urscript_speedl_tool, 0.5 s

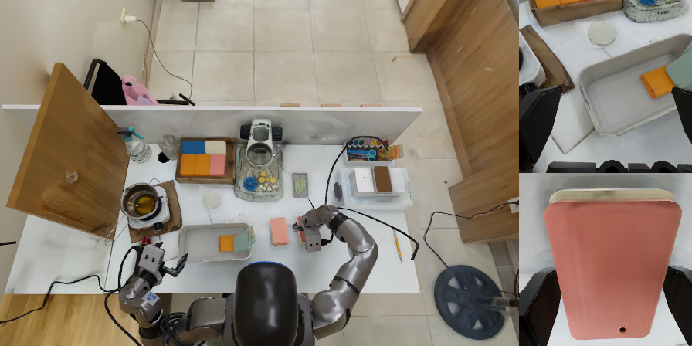R 177 1023 191, -1 100 0, -99 -1 -12, 67. L -243 853 93, 35 60 72, 92 -8 -38, 82. Camera 1037, 1 93 37, 100 -1 0

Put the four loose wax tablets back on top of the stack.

speedl(in_tool([0.000, -0.001, 0.001, 0.00, -0.01, 0.00]), a=5) # right
rq_move(116) # right
speedl(in_tool([0.000, 0.000, 0.000, 0.00, 0.00, 0.00]), a=5) # left
rq_move(0) # left
